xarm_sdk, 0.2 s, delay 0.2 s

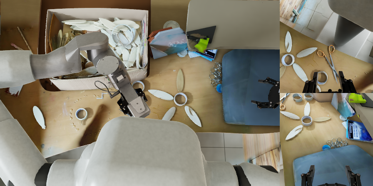R 284 -408 152, 36 61 -71, 93 -33 18, 69. L 216 19 174, -37 -30 -88, -54 84 -6, 47. Camera 52 6 1021, 25 0 -97, 1 -100 0
right.set_servo_cartesian([284.4, -407.8, 151.6, 165.4, -43.1, 80.8])
right.set_gripper_position(837)
left.set_servo_cartesian([216.1, 18.7, 174.5, -176.4, -28.4, -149.0])
left.set_gripper_position(567)

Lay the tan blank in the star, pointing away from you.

right.set_servo_cartesian([284.5, -408.0, 151.4, 165.3, -43.1, 80.9])
right.set_gripper_position(849)
left.set_servo_cartesian([214.2, 43.4, 164.6, -176.6, -28.5, -148.9])
left.set_gripper_position(581)
